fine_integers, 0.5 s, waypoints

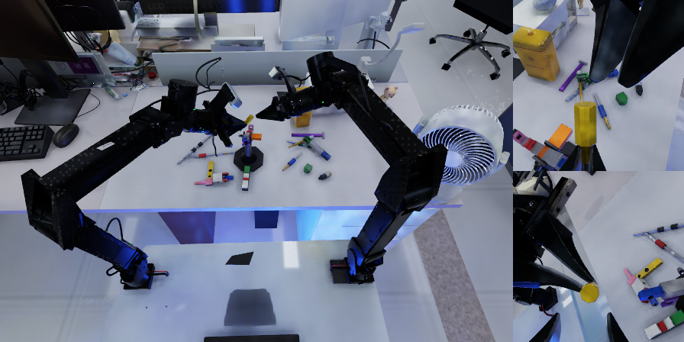R 330 -48 290, 6 89 -44, 69 -36 -63, 29. L 325 7 262, 33 -81 -48, -92 -40 3, 7. Camera -195 -25 835, 54 0 -84, -3 -100 -1
33000,-4789,29021,-19388,-7332,-5319,2924,32539,731,26158,19321,-12417,11123,663

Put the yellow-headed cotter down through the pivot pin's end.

33450,-1928,27469,-19436,-7367,-5440,3048,32539,734,26158,19315,-12428,11121,0
